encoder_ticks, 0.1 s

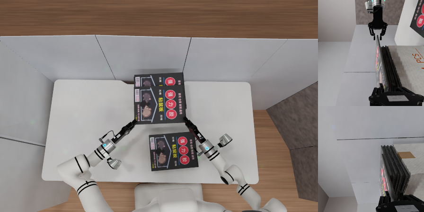R joints 2 100 -133 -92 32 -21 86, 408 -66 259, 80 60 -1, 0 -1 -100, 26. L joints -52 -80 50 -68 -103 -104 264, 401 177 259, 68 -74 0, 0 0 -100, 25. Camera 184 62 1372, 26 0 -97, -2 -100 0
2069,3187,536,998,2406,1806,3021,26,1453,1135,2618,1275,872,870,5053,25

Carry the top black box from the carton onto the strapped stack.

2063,3235,543,998,2399,1832,2994,15,1429,1126,2609,1249,860,886,5071,15
